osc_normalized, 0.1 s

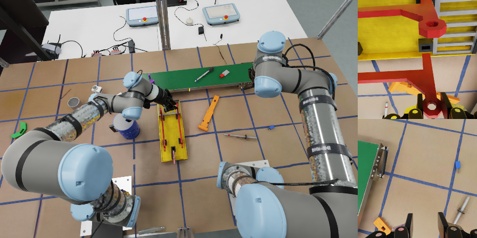R 406 -413 304, 7 -24 -97, -97 -26 -1, 35. L 447 -24 153, 0 -53 -85, 100 -1 1, 26. Camera -36 -11 1019, 42 -3 -91, -11 -99 -2

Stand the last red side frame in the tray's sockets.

[0.000, 0.000, 0.000, 0.000, 0.000, 0.000, 0.23, 0.001, 0.001, -0.007, 0.004, 0.001, 0.000, 1.00]
